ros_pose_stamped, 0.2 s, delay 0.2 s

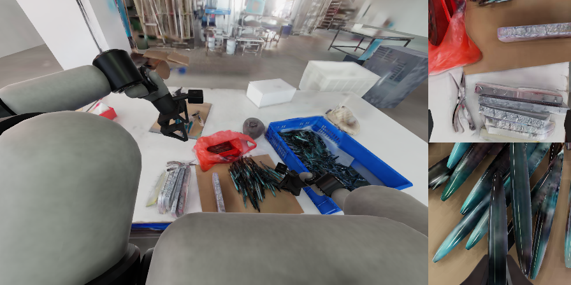R 395 -286 35, 23 34 -91, 82 -57 -1, 11. L 429 149 356, 4 -42 -91, -100 -10 0, 89. Base. Camera 65 62 676, 69 -2 -72, 1 -100 4
right_pose: {position: {x: 0.3951, y: -0.2858, z: 0.0349}, orientation: {x: -0.867, y: -0.453, z: -0.183, w: 0.100}}
right_gripper: {position: 0.0111}
left_pose: {position: {x: 0.4288, y: 0.1495, z: 0.3563}, orientation: {x: 0.723, y: -0.656, z: 0.160, w: 0.144}}
left_gripper: {position: 0.0889}
base: {forward: 0.0000, left: 0.0000, turn_left: 0.000}

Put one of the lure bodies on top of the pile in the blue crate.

right_pose: {position: {x: 0.4066, y: -0.3006, z: 0.1042}, orientation: {x: -0.898, y: -0.390, z: -0.198, w: 0.052}}
right_gripper: {position: 0.0053}
left_pose: {position: {x: 0.4287, y: 0.1495, z: 0.3561}, orientation: {x: 0.723, y: -0.656, z: 0.159, w: 0.145}}
left_gripper: {position: 0.0896}
